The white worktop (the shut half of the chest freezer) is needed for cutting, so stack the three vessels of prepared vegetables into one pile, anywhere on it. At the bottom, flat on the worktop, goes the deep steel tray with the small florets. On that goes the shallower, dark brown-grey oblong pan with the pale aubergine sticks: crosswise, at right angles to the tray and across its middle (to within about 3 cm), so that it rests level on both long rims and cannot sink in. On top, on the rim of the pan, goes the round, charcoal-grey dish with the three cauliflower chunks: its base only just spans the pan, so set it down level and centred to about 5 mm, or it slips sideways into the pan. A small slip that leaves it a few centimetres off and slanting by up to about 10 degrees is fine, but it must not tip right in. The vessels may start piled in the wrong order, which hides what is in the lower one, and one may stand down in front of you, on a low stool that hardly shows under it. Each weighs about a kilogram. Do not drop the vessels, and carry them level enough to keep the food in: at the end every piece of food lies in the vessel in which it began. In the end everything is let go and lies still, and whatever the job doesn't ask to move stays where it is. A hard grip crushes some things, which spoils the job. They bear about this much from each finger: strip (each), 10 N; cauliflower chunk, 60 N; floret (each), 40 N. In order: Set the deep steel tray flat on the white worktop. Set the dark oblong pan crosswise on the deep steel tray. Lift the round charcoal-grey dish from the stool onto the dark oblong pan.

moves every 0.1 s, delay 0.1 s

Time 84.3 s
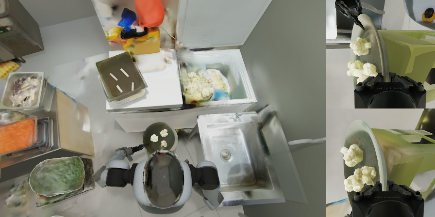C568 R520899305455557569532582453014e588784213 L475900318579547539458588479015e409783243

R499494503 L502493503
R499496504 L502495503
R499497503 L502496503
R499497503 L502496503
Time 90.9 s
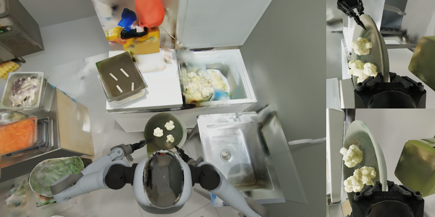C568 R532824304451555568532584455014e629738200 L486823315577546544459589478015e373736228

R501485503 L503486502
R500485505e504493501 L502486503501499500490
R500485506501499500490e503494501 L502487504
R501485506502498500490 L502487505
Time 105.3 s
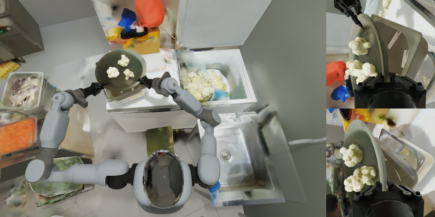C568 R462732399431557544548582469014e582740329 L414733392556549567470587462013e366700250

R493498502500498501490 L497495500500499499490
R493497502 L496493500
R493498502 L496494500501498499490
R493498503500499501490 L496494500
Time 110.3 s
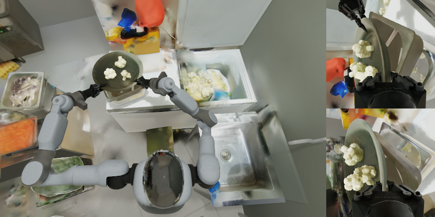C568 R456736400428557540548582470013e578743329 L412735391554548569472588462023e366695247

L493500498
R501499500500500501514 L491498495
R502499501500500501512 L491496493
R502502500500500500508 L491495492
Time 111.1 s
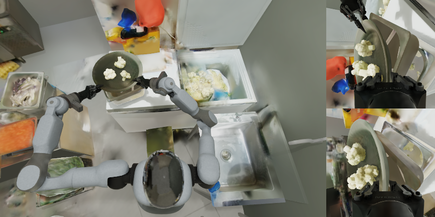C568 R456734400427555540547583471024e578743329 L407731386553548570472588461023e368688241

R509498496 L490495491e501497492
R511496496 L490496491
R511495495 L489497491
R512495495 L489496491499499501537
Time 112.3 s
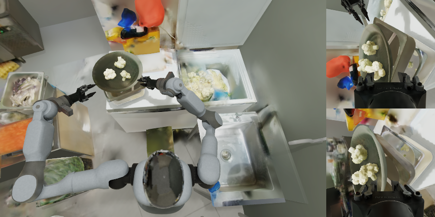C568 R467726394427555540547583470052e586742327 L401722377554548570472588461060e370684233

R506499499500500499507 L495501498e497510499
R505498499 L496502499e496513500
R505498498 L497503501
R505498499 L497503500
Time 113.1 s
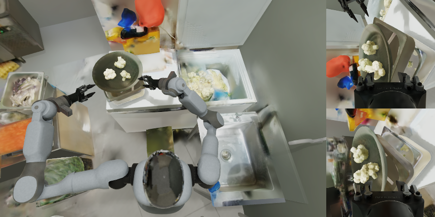C568 R470724392427556540547583471059e588740327 L400722377553548570472587461060e370688233

R504499499
R504498499
R504498499
R504498500
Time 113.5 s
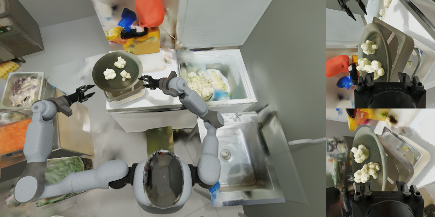C568 R470722392427556540547583471059e588740327 L400722377553548570472588461060e369690233

R504498500 Le498510502
R504498500 Le497511502
R503500500
R503501500
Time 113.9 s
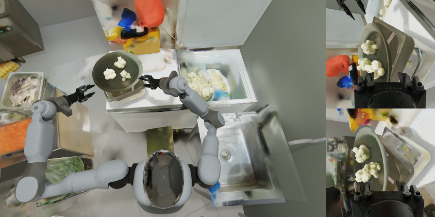C568 R471721391427555540547583471059e588739327 L400722377553548570472588461060e369691233

R502502500
R502502501
R502502501
R502502501
R502502501
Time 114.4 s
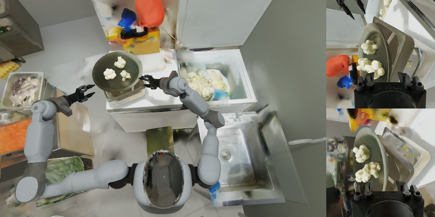C568 R471721391427556540547583471059e588739327 L400722377553548570472588461060e369692233

hold
hold
hold
hold
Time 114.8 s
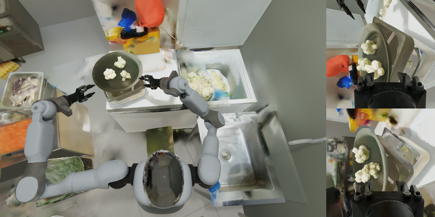C568 R472721391427556540547583470059e588739327 L400722377553548570472588461060e369692233

hold
hold
hold
hold
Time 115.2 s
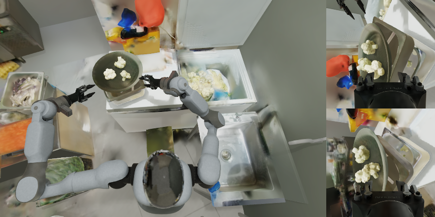C568 R472721392427556540547583470059e588739327 L400722377553548570472588461060e369692233

hold
hold
hold
hold
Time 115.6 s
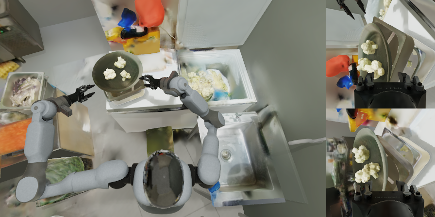C568 R472721392427556540547583470059e588739327 L400722377553548570472588461060e369692233

done
